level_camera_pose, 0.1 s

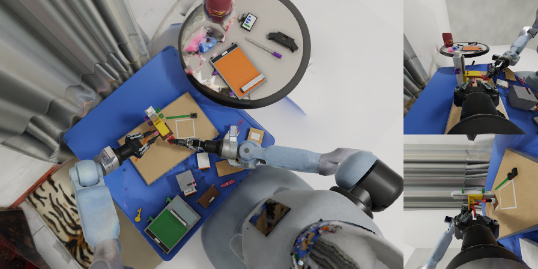R -108 1188 160, -99 1 14, 1 100 0, 15. L -166 1180 187, 69 49 53, 60 0 -80, 20. Camera 1304, 0 99 15, 100 0 0
R473797290401501514501600500015 L459795297569549553560500420020

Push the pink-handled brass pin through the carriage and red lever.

R480797289401501514501600500015 L453791293569549553561501421019
